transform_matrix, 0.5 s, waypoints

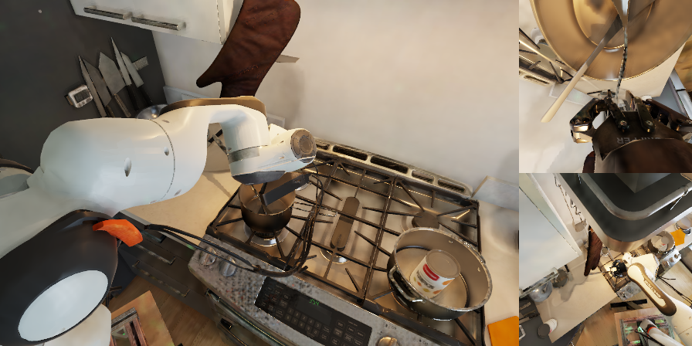R 537 294 186, 1 69 -73, -100 2 1, 39. Camera 214 -251 788, 40 59 -70, 82 -57 -1
matrix: -0.016 -1.000 0.007 0.537 -0.727 0.016 0.687 0.294 -0.687 0.006 -0.727 0.186; gripper: 0.039

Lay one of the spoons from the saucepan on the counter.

matrix: -0.024 -1.000 0.014 0.533 -0.734 0.027 0.679 0.311 -0.679 0.006 -0.734 0.164
